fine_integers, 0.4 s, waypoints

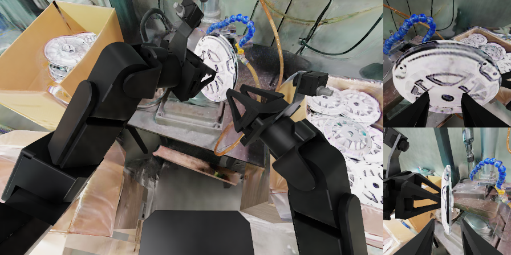R 441 -63 421, 85 53 -1, 51 -83 -23, 35. L 503 -4 421, 52 -73 -44, -81 -58 0, 40. Base. Camera 218 25 668, 51 0 -86, 1 -100 0
44085,-6262,42109,-18928,-3116,-17520,3477,50314,-392,42118,20612,-10575,12862,4040,0,0,0

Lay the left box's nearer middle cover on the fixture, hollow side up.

45202,-5662,42031,-18922,-3121,-17537,3528,50306,-390,42119,20622,-10567,12848,0,0,0,2
